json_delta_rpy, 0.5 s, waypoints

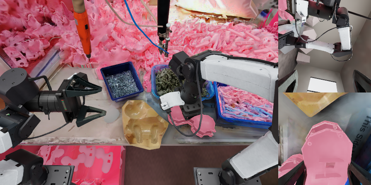R 229 -186 66, -3 -2 -100, 97 25 -4, 64. L 147 87 256, 1 -100 -1, 28 0 96, 81. Camera -93 -26 648, 57 1 -82, 2 -100 -1

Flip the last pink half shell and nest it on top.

{"right": {"position": {"x": -1.6, "y": -0.6, "z": -15.3}, "rotation": {"roll": -0.2, "pitch": -0.2, "yaw": 0.3}, "grip": 0.59}, "left": {"position": {"x": -0.2, "y": 0.0, "z": 0.2}, "rotation": {"roll": 0.0, "pitch": -0.1, "yaw": 0.0}, "grip": 0.84}}
